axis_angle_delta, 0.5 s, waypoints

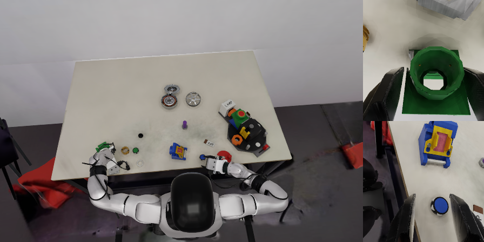R 233 -93 65, 43 77 -47, 89 -27 36, 39. L 307 384 39, 43 26 -87, -52 85 -1, 60. Camera -100 35 1049, 49 -3 -87, -5 -100 0

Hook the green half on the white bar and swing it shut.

right position: 0.0 0.0 0.0; rotation: 0.91 -0.01 0.42 0.1
left position: 0.0 0.0 -0.3; rotation: 1.00 0.09 0.00 0.5; gripper: 3.4
